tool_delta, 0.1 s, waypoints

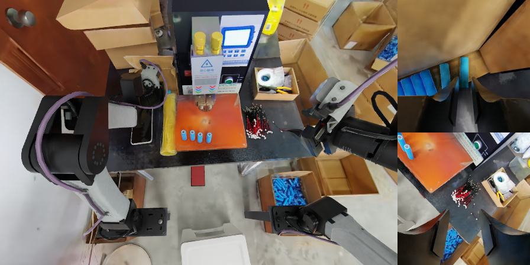R 230 365 183, -53 52 67, 59 -34 73, 49. L -131 619 423, 38 50 78, 93 -18 -33, 21. Camera 642, 1 92 40, 100 -1 0

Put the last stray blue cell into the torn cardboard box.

R500500500501500500501 L502503494501501500499
